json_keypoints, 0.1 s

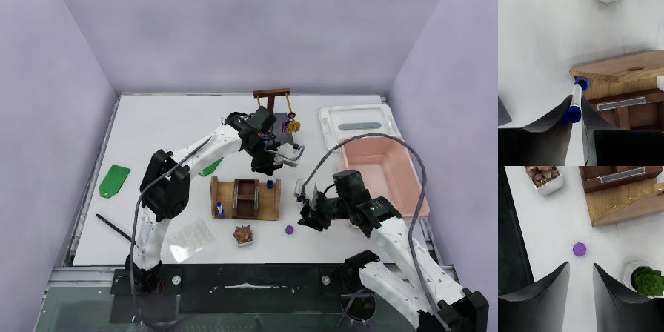R 153 -149 122, 21 74 -64, 96 -27 0, 28. L 317 -68 102, -11 -59 -80, -97 24 -5, 11. Camera -174 6 948, 52 0 -86, 0 -100 0
{"right": {"points": [128.7, -238.1, 198.8, 130.5, -142.8, 122.2, 176.3, -155.7, 122.0]}, "left": {"points": [330.4, 3.5, 197.7, 302.2, -64.1, 101.4, 332.0, -71.5, 102.8]}}

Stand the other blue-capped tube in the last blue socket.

{"right": {"points": [128.7, -238.1, 199.0, 130.4, -142.7, 122.3, 176.5, -155.7, 122.2]}, "left": {"points": [328.4, 2.2, 194.4, 304.3, -65.3, 97.6, 323.7, -70.1, 98.2]}}
